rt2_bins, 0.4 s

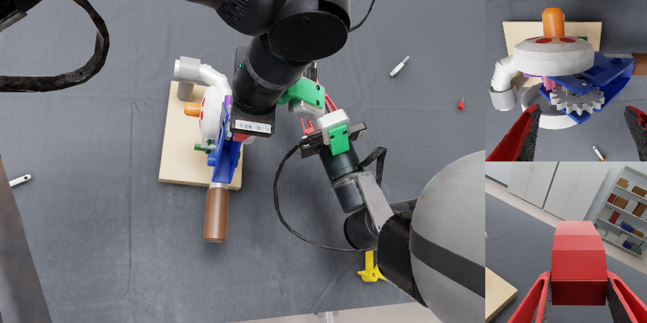R 429 -83 180, 97 22 -6, 22 -89 40, 36. L 373 74 255, 7 0 -100, -99 14 -7, 61. Camera 153 198 700, 31 -25 -92, -10 -97 24

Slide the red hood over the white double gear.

0 108 133 151 120 114 133 255 128 128 128 128 128 128 80
